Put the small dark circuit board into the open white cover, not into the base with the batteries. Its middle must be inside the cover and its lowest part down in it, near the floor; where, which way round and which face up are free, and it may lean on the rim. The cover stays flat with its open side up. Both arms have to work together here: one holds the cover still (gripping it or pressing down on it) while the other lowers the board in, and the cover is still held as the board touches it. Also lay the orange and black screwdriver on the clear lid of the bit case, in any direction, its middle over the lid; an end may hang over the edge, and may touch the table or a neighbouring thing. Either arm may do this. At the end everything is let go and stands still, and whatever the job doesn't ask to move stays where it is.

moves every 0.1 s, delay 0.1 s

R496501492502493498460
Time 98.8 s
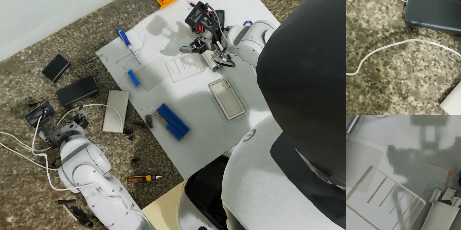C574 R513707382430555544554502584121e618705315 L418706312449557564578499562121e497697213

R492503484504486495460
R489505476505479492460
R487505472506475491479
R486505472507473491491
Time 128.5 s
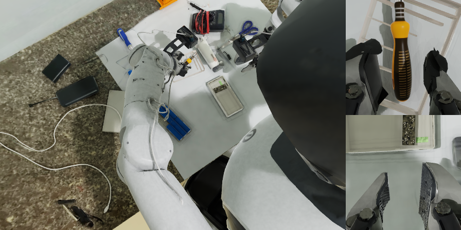C574 R556717356450580466455510589027e659651349 L511734370543581540568500427035e486647274

L492463493
L493471494e481486488
L495480495e487493490
L499490498
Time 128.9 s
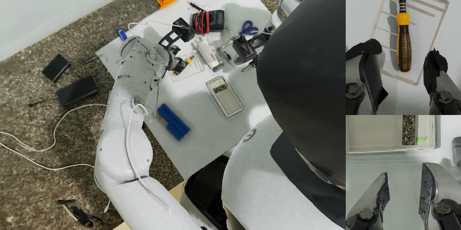C574 R556717356450580466455510589027e659651349 L508721367543581540568500426035e478638270

L500497499
hold
hold
hold
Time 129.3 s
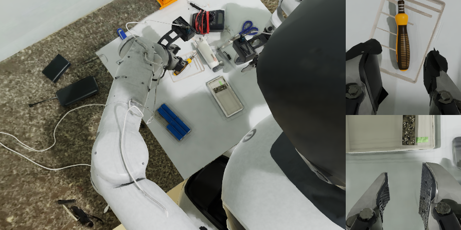C574 R556717356450580466455510589027e659651349 L508719367544581540568500426035e476638269

hold
hold
hold
hold
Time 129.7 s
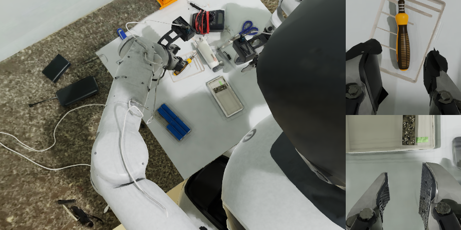C574 R556717356450580466455510589027e659651349 L508719367543581540568500426035e476638269

hold
hold
hold
hold
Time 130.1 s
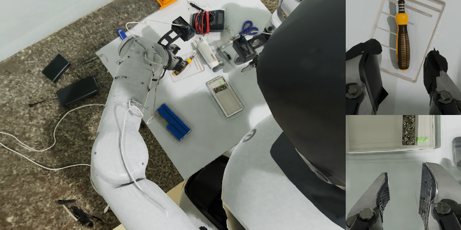C574 R556717356450580466455510589027e659651349 L508719367543581540568500426035e476638269

hold
hold
hold
hold
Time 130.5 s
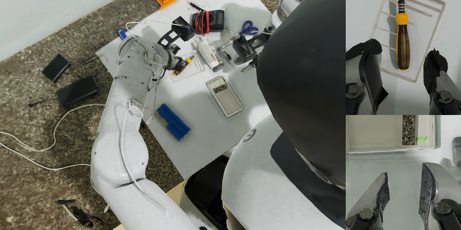C574 R556717356450580466455510589027e659651349 L508719367543581540568500426035e476638269

done
